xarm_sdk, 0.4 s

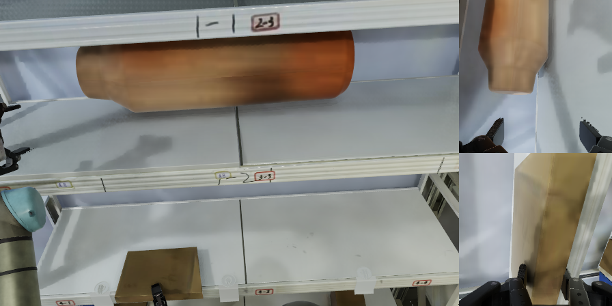R 386 276 21, 89 33 -31, -29 -11 -95, 42. L 422 473 612, 92 -24 -32, -33 -3 -94, 87. Camera -250 29 1032, 79 0 -61, -3 -100 -5
right.set_servo_cartesian([386.0, 276.3, 20.9, -108.2, -0.2, -69.7])
right.set_gripper_position(404)
left.set_servo_cartesian([421.6, 472.8, 612.4, -108.6, -6.2, -102.5])
left.set_gripper_position(846)

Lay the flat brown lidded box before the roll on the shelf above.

right.set_servo_cartesian([384.9, 277.1, 73.8, -108.0, 0.1, -69.7])
right.set_gripper_position(2)
left.set_gripper_position(847)
